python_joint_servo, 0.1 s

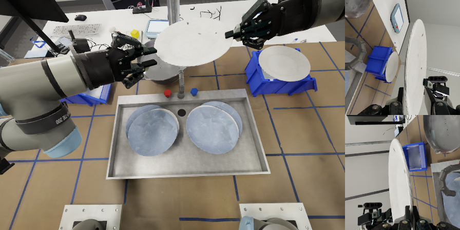R joints 72 -81 86 -66 -24 -26, 587 -164 417, 9 93 -36, -14 -34 -93, 5. L joints -86 -86 -123 -3 32 -70, 518 55 422, 52 -81 -28, 27 -15 95, 30. Camera 227 -10 687, 41 4 -91, -2 -100 -6
right.servo_j([1.260, -1.409, 1.498, -1.157, -0.419, -0.450])
right.gripper.move(0.005)
left.servo_j([-1.497, -1.508, -2.143, -0.051, 0.563, -1.221])
left.gripper.move(0.030)

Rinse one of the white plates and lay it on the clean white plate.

right.servo_j([1.207, -1.370, 1.492, -1.177, -0.420, -0.470])
right.gripper.move(0.000)
left.servo_j([-1.497, -1.508, -2.143, -0.051, 0.564, -1.221])
left.gripper.move(0.031)
